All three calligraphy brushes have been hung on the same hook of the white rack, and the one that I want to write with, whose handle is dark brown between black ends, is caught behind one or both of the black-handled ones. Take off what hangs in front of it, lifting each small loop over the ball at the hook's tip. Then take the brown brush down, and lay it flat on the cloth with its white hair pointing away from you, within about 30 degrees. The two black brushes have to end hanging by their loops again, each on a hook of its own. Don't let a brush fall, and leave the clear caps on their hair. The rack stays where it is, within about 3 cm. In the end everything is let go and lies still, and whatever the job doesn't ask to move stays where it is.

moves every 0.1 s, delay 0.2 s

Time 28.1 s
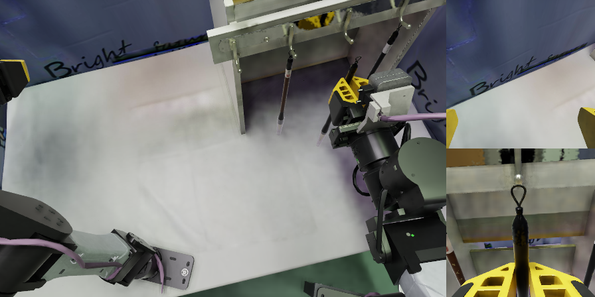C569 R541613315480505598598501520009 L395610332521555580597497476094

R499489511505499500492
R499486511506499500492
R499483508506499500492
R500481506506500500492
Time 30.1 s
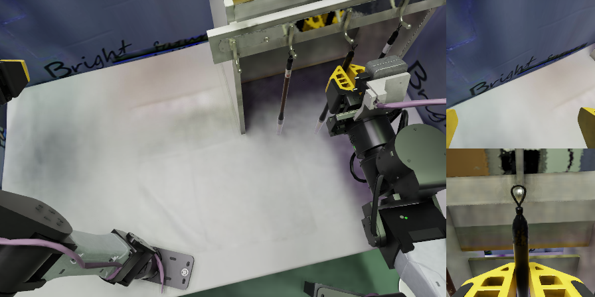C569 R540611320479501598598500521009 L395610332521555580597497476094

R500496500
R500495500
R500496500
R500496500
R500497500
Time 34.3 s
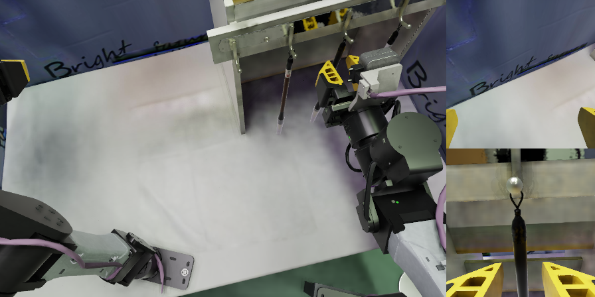C569 R540613324478501598598500522030 L395610332521555580597497476094

hold
hold
hold
hold
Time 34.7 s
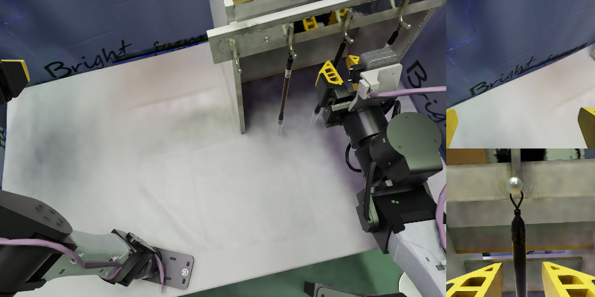C569 R540613324478501598598500522030 L395610332521555580597497476094

hold
hold
hold
R502500492
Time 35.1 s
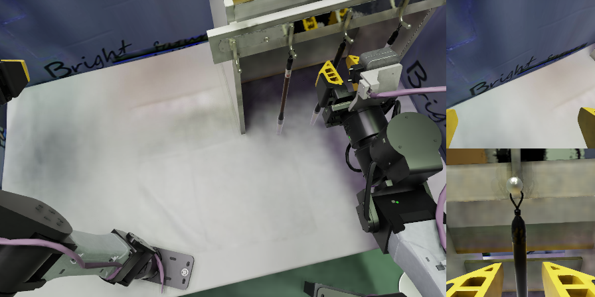C569 R540613324478501598598500522030 L395610332521555580597497476094

R503500483
R501501469
R498506458
R483514465496500500500
R470519477494500499500
R468524489492502499500
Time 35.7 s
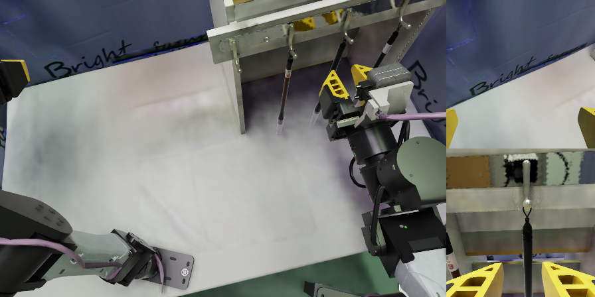C569 R539608315478495597597500522030 L395610332521555580597497476094

R471527497492504498500
R477523503493506498500
R483518505495506498500
R491507511498506500500
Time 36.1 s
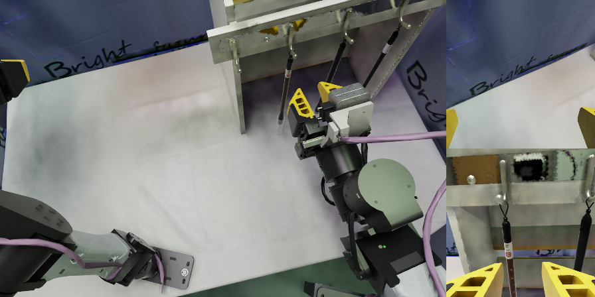C569 R525611310473498596596500527030 L395610332521555580597497476094

R498496516502506501500
R500492518503504502500
R499494515502503502500
R500494510502502501500
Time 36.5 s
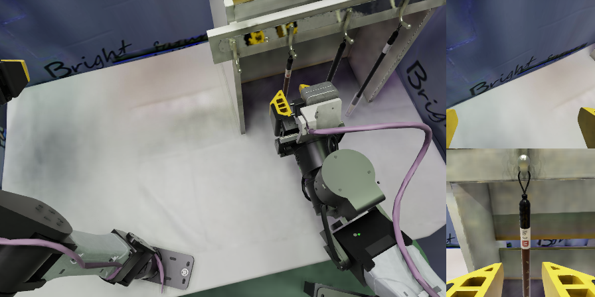C569 R521615314477503597597499524030 L395610332521555580597497476094

R500495509
R501496508
R501498509
R502498510
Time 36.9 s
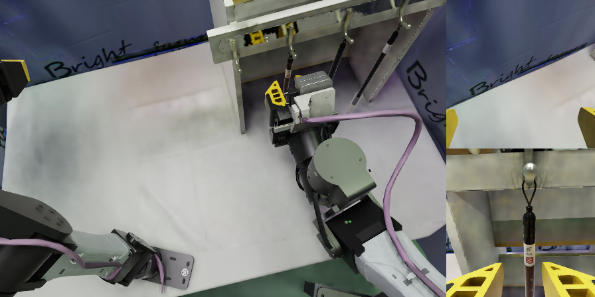C569 R519615318477502597597499523030 L395610332521555580597497476094

R502498510
R503498507
R502498504
R503498502
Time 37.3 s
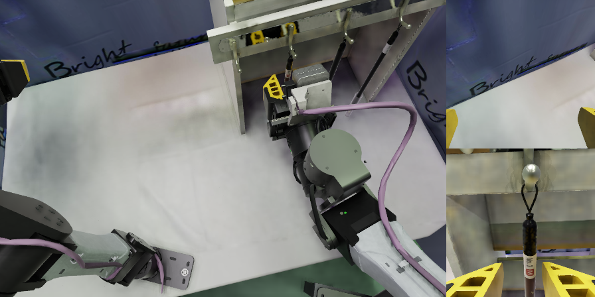C569 R519614320478502598598499522030 L395610332521555580597497476094

R503499502
R503499501
R503500501
R502500501
hold
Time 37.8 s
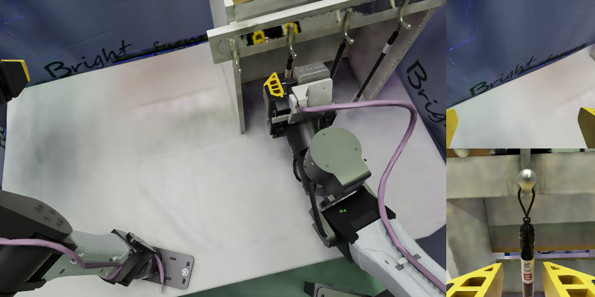C569 R519614321478501598598499522030 L395610332521555580597497476094

hold
hold
R500501500500499500470
R500501500500499500470
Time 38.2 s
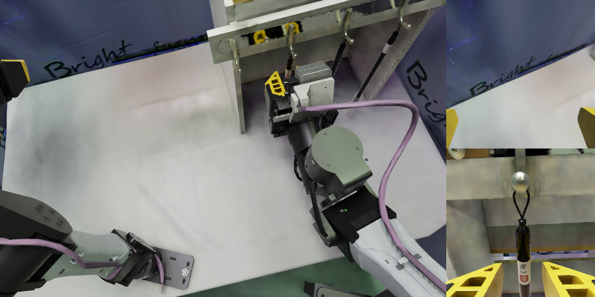C569 R519614321479501598598500521030 L395610332521555580597497476094

R500501500500500500488
R499501499500500500493
R499501499500500500493
R499501499500500500493
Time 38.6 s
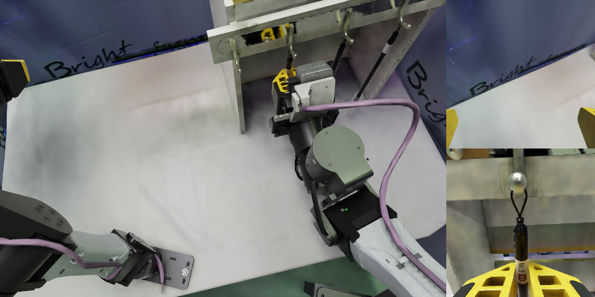C569 R520614321479501598598500521008 L395610332521555580597497476094

R500499499
R500497498
R500496498
R499495497
R500495496
R499494495
R500493493
R500493492
R501493492
R501495492
R501497492
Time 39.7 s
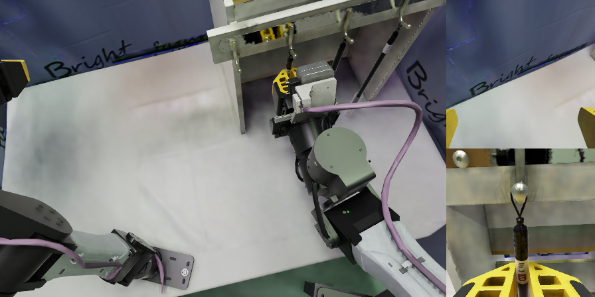C569 R520613320478500598598500522008 L395610332521555580597497476094

R501498491
R501498490
R501499489
R501501489
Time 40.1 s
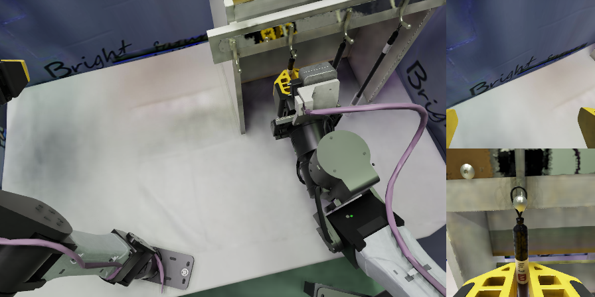C569 R520611319478500598598500522008 L395610332521555580597497476094

R501503489
R500503490
R500503491
R500504494
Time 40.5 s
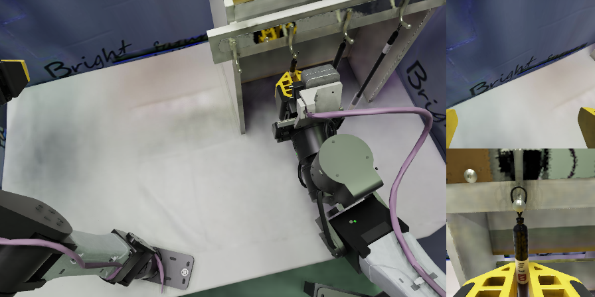C569 R520610317479500598598500521008 L395610332521555580597497476094

R500506495
R500507495
R500507495
R500506496
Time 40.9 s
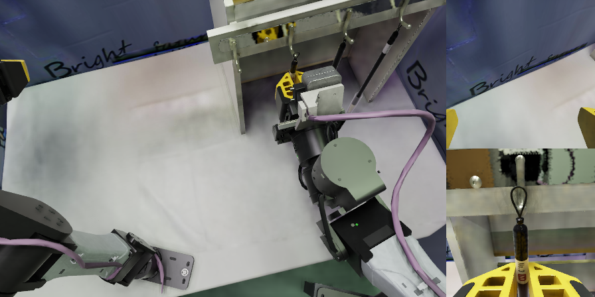C569 R520609316479499598598500521008 L395610332521555580597497476094

R501504498
R501503499
hold
hold
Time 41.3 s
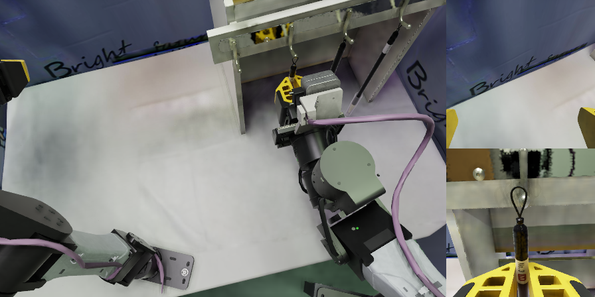C569 R520610315478500598598500522008 L395610332521555580597497476094

hold
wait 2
R493499495501497499493
R486498489501493498493
R476498480503488496493
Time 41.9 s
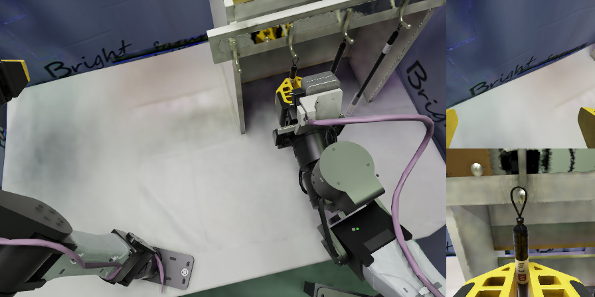C569 R520611315478501598598500522008 L395610332521555580597497476094

R469497474504484495493
R472499478503486495493
R470498477504484494493
R469499475504482493493
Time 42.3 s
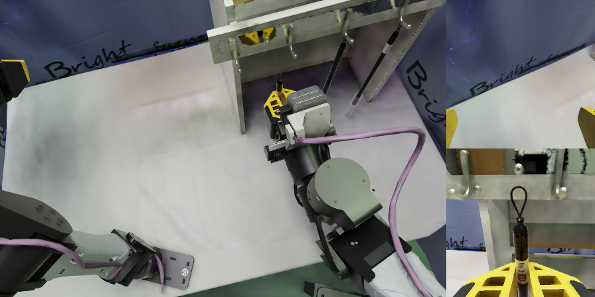C569 R514611309469500595595497531008 L395610332521555580597497476094

R472500477504484493493
R470500474505481492493
R467501472505479491493
R474502478504483493493
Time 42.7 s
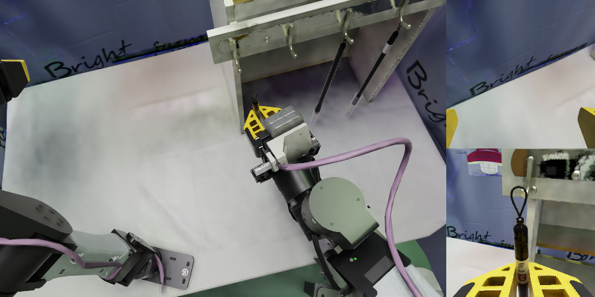C569 R505610301454498589589490545008 L395610332521555580597497476094

R474503477505481492493
R474504475505480491493
R470505471506476489493
R469505468507474489493
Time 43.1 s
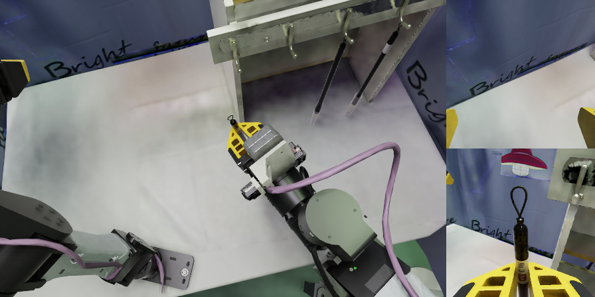C569 R498610295440498580579483559008 L395610332521555580597497476094

R471506469507473488493
R473507469508473488493
R475507470508472488493
R477506470509472488493
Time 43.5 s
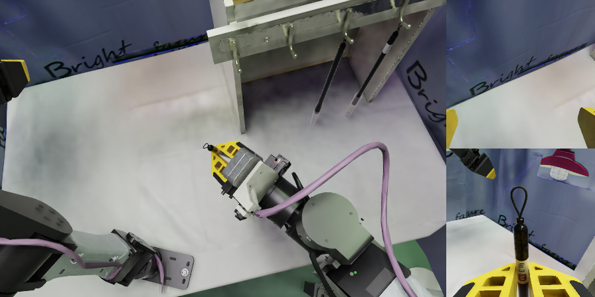C569 R490612287423501564561472574008 L395610332521555580597497476094

R479506473509473488493
R480506475509473488493
R483506478509473488493
R486508479509474488493
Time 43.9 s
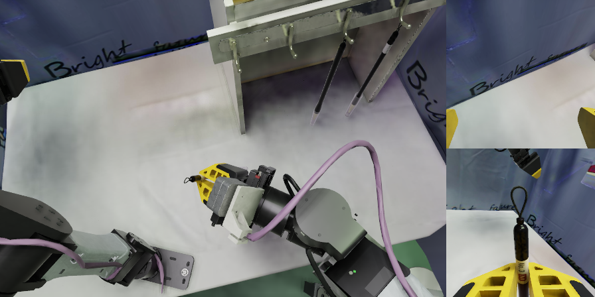C569 R485615279411507545540462583008 L395610332521555580597497476094

R488510480509474487493
R489513480509474486493
R491515482509474486493
R493518482509475486493
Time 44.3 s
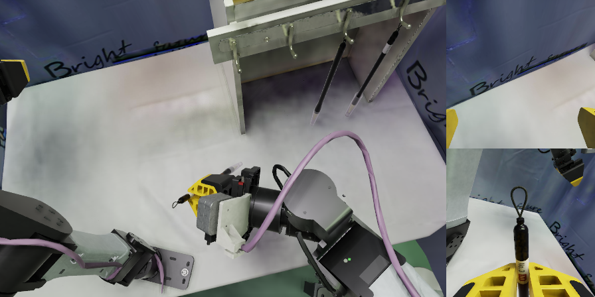C569 R480619272404517522511450586008 L395610332521555580597497476094

R496521483509475485493
R497523483509475484493
R499524485509476484493
R501526485509476484493
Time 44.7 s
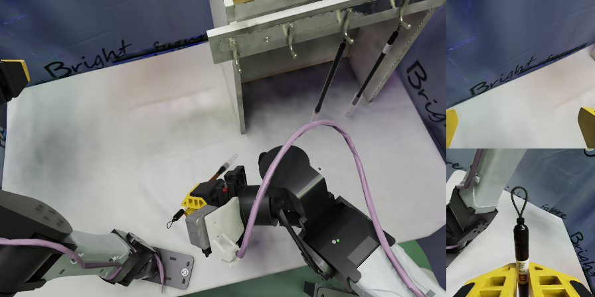C569 R477624268405530503484443580008 L395610332521555580597497476094

R502529484508477483493
R502530484508477482493
R503531484508478481493
R504532485508479481493
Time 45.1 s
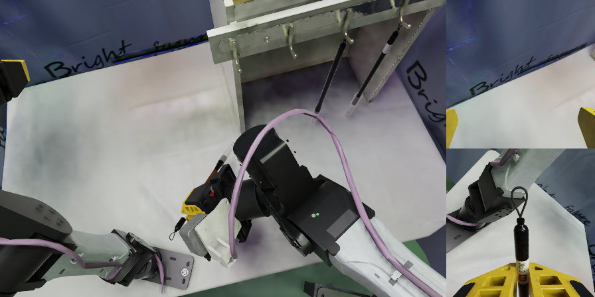C569 R477631267412546489459439568008 L395610332521555580597497476094

R506534487509481480493
R507536489509482479493
R507537491509483478493
R507537493510485477493
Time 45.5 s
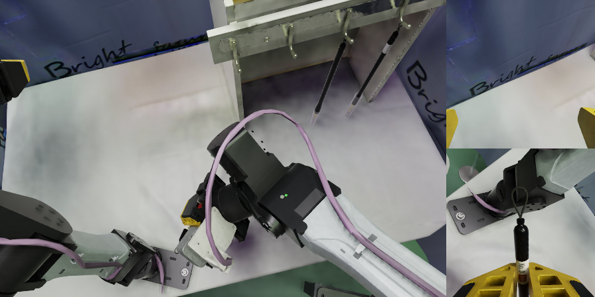C569 R476639263425563479437442552008 L395610332521555580597497476094

R508538495510486476493
R509538495510487476493
R509539498511489475493
R510540498511491475493
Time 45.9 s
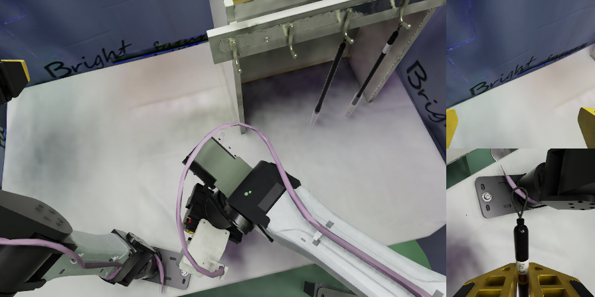C569 R476649262441577477421450536008 L395610332521555580597497476094

R510540500511492474493
R510540501511494474493
R509539503511496474493
R510536503510497475493
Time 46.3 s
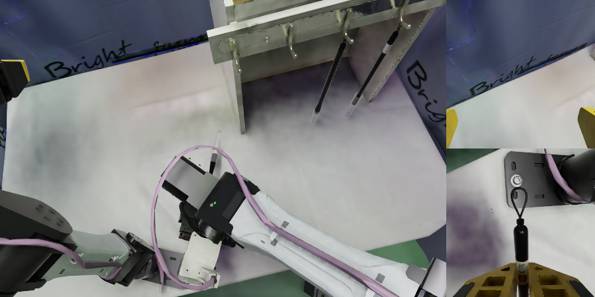C569 R476662260464592484408467520008 L395610332521555580597497476094

R510527503507499479493
R511522503506501482493
R511519502505502484493
R510517500503502485493
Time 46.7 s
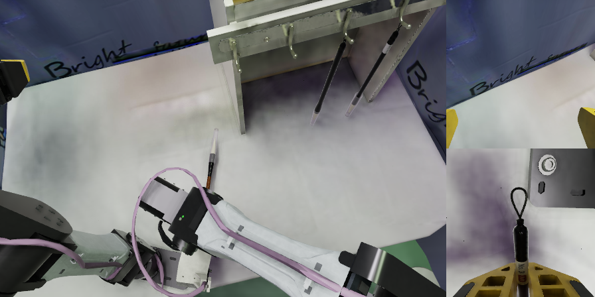C569 R476671261483598494402484512008 L395610332521555580597497476094

R510516499501502487493
R510514499500502489493
R510513498499502491493
R509514497498501492493
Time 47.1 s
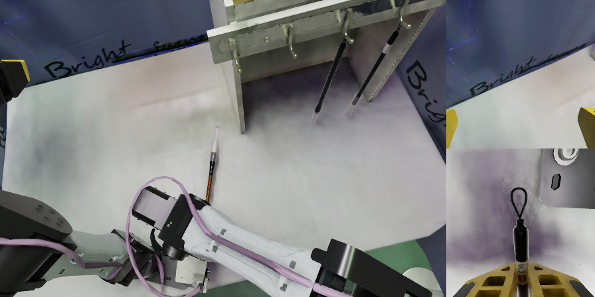C569 R477675262492600500401492512008 L395610332521555580597497476094

R508515496497501493493
R507515496497501494493
R507513495497501494493
R507511495497501495493
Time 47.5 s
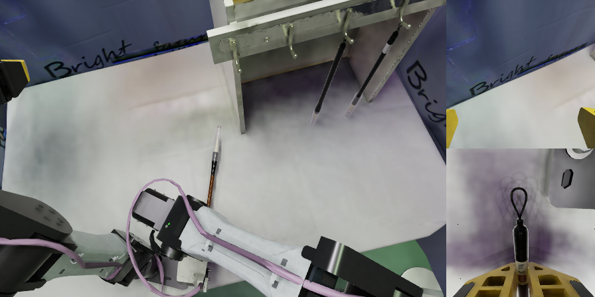C569 R477678262495600502401495512008 L395610332521555580597497476094

R508510494497501494493
R509510494496501494493
R510510494496501494493
R510510494496501494493
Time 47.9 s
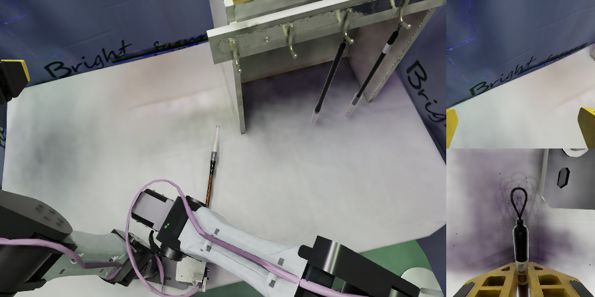C569 R476678263495600503401494512008 L395610332521555580597497476094

R510509494496501494493
R508505495497501496493
R506502496498501497493
R505501497498500498493
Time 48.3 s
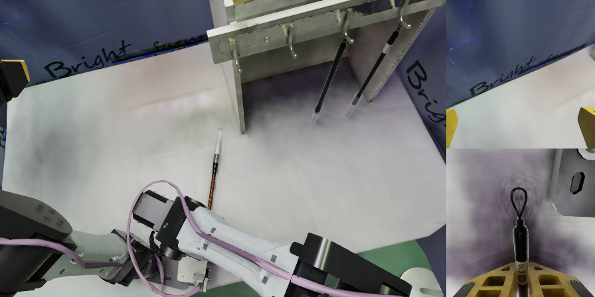C569 R477680262498600502401497513008 L395610332521555580597497476094

R505501497
R505501497
R504501497
hold
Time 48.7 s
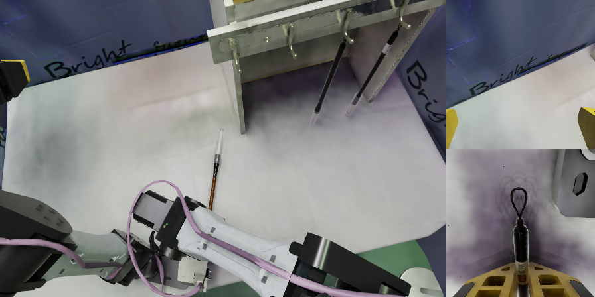C569 R478680262498600501401498513008 L395610332521555580597497476094

hold
hold
R500500500500500500523
R500501500500500500523
